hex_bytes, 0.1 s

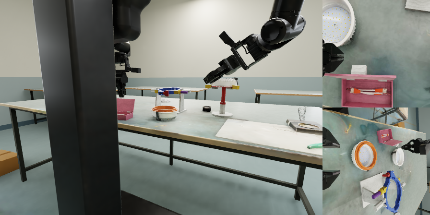R 216 7 735, -65 57 50, 62 0 79, 39. L -244 101 983, 0 100 0, -31 0 -95, 0. Camera 212, 0 18 98, 100 0 0

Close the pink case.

800800800800800800A0E8037FA804800800800FFF
